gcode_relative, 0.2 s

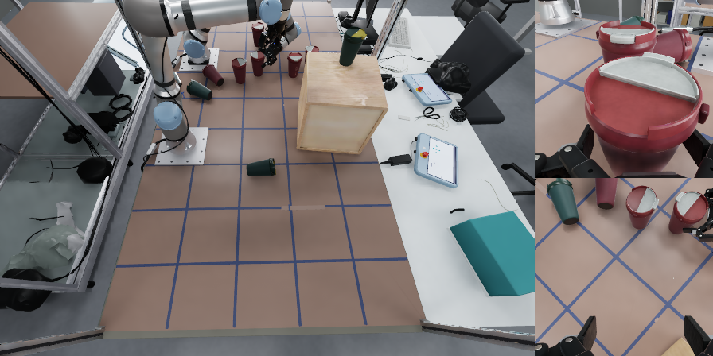R 462 -63 351, -20 21 -96, 73 68 0, 89. L 403 227 78, -78 -46 -42, -50 87 0, 88. Camera 422 -1121 993, 2 48 -87, 100 -2 1

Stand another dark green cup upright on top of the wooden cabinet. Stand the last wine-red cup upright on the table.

T2 G91 G1 X24.1 Y13.8 Z13.5 A0.0 B0.0 C0.0 S88.6
